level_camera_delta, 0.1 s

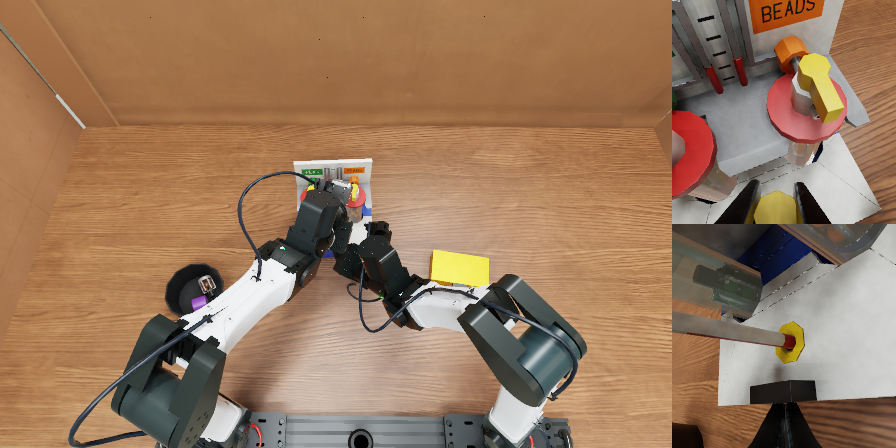R 1 847 373, -54 54 64, 68 73 -4, 3. L -7 760 415, 28 63 73, 93 1 -36, 17. Camera 923, -1 89 46, 100 1 0

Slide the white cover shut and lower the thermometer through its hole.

R500500500500500500499 L500504500499500500487
